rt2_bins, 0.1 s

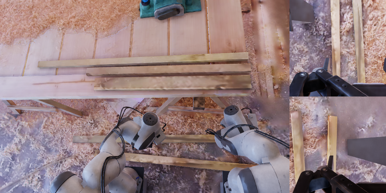R 225 -340 523, -33 -31 -89, -94 2 34, 88. L 245 176 590, -5 11 -99, 100 -7 -6, 88. Camera -5 -9 1986, 33 16 -93, 5 -99 -15

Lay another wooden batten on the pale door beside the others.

0 128 124 111 127 129 128 0 126 126 110 128 129 128 1
